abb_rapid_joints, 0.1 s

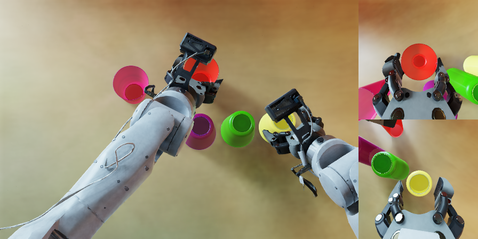R joints -82 -47 71 -103 -52 -7 45, 443 -238 67, 57 33 -75, 51 -86 0, 84. L joints 44 -92 -37 -56 59 13 -36, 561 -69 67, 62 -35 -70, -50 -87 0, 81. Camera 226 -5 1174, 21 -1 -98, -5 -100 0
T_ROB_R: MoveAbsJ [-82.0,-47.2,71.4,-102.5,-51.8,-7.5,45.1], vmax, fine, tool0;
T_ROB_R: g_MoveTo 83.8;
T_ROB_L: MoveAbsJ [43.6,-92.3,-36.6,-56.2,59.2,13.0,-36.3], vmax, fine, tool0;
T_ROB_L: g_MoveTo 81.3;

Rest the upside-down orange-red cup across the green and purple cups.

T_ROB_R: g_MoveTo 84.5;
T_ROB_L: MoveAbsJ [43.6,-92.3,-36.6,-56.2,59.2,13.0,-36.2], vmax, fine, tool0;
T_ROB_L: g_MoveTo 40.6;
